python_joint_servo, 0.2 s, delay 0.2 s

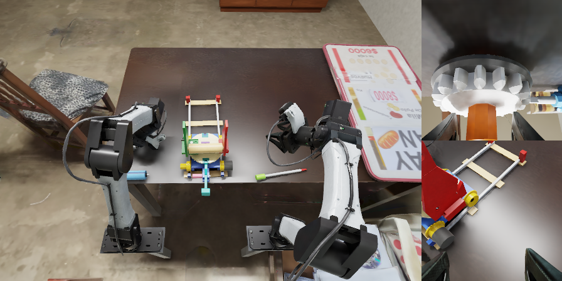R joints -20 69 66 -59 -45 -53, 288 -228 245, 55 56 -62, 71 -71 -1, 59. L joints -8 118 79 -51 -43 89, 383 312 52, 9 67 -73, -99 13 0, 43. Camera -98 -2 843, 51 -2 -86, -2 -100 2
right.servo_j([-0.341, 1.205, 1.146, -1.024, -0.786, -0.920])
right.gripper.move(0.059)
left.servo_j([-0.138, 2.062, 1.379, -0.898, -0.749, 1.553])
left.gripper.move(0.043)

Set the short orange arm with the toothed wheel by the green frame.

right.gripper.move(0.060)
left.servo_j([-0.138, 2.068, 1.385, -0.897, -0.748, 1.553])
left.gripper.move(0.042)
